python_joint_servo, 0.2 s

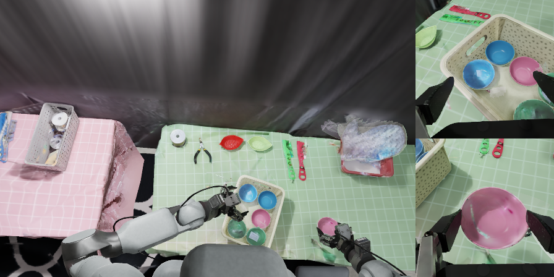R joints -129 12 30 100 61 12 2, 258 -420 143, 58 19 -79, 31 -95 0, 82. L joints 42 -56 42 -97 -30 24 0, 345 -90 140, 33 -63 -70, -88 -47 0, 100. Camera 73 36 1485, 37 2 -93, 5 -100 0
right.servo_j([-2.249, 0.215, 0.531, 1.752, 1.063, 0.217, 0.036])
right.gripper.move(0.082)
left.servo_j([0.735, -0.973, 0.739, -1.697, -0.523, 0.425, -0.006])
left.gripper.move(0.100)

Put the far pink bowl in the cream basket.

right.servo_j([-2.122, 0.246, 0.431, 1.808, 1.004, 0.157, 0.074])
right.gripper.move(0.060)
left.servo_j([0.729, -0.910, 0.753, -1.734, -0.547, 0.393, -0.007])
